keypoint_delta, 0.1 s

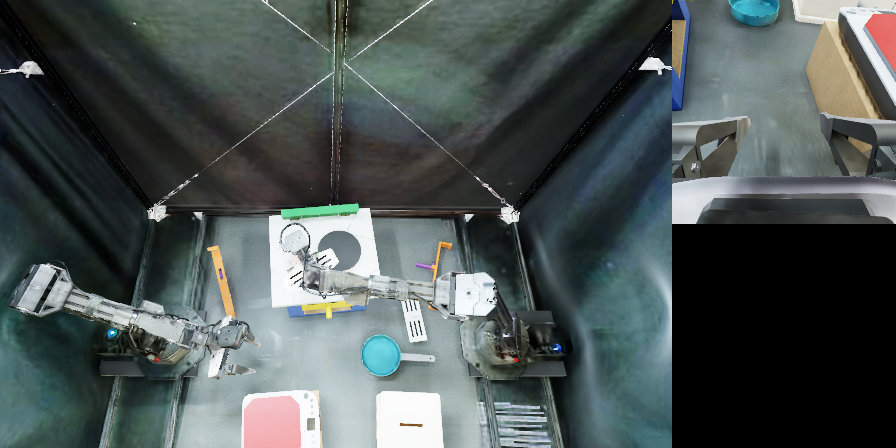R -76 1067 399, -34 81 48, -82 0 -57, 37. L -193 1125 168, 79 59 -17, -10 -16 -98, 61. Camera 1238, 2 90 45, 100 -2 0

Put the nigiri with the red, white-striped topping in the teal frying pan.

R502467499469501479529501521 L500500500500500500500500500
